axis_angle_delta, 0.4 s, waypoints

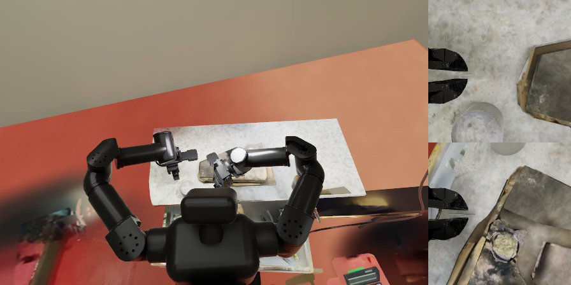R 315 -51 14, 0 0 -100, 41 -91 0, 14. L 415 186 14, 0 0 -100, -98 -19 0, 14. Camera -156 -21 1214, 54 0 -84, -4 -100 -3

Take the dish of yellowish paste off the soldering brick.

right position: 0.3 -0.1 4.3; rotation: -0.99 0.13 -0.01 0.6; gripper: 1.6
left position: -0.4 -0.2 4.0; rotation: 0.23 -0.37 -0.90 0.4; gripper: 2.6
